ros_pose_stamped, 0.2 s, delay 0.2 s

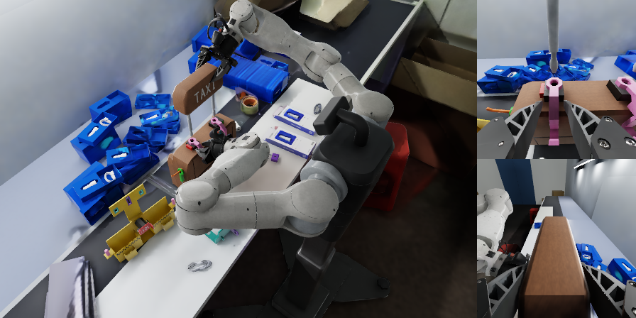R 518 -43 473, 3 90 -44, 100 -3 0, 60. L 474 63 249, 87 -4 -49, -5 -100 0, 34. Camera -124 705 1227, 36 -53 -77, -83 -56 0
right_pose: {position: {x: 0.5178, y: -0.0433, z: 0.4732}, orientation: {x: -0.610, y: -0.589, z: -0.381, w: 0.369}}
right_gripper: {position: 0.0600}
left_pose: {position: {x: 0.4740, y: 0.0631, z: 0.2487}, orientation: {x: 0.863, y: -0.020, z: 0.505, w: 0.012}}
left_gripper: {position: 0.0343}

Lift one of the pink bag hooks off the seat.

right_pose: {position: {x: 0.5179, y: -0.0434, z: 0.4731}, orientation: {x: -0.610, y: -0.589, z: -0.381, w: 0.369}}
right_gripper: {position: 0.0194}
left_pose: {position: {x: 0.4776, y: 0.0632, z: 0.2453}, orientation: {x: 0.863, y: -0.021, z: 0.504, w: 0.011}}
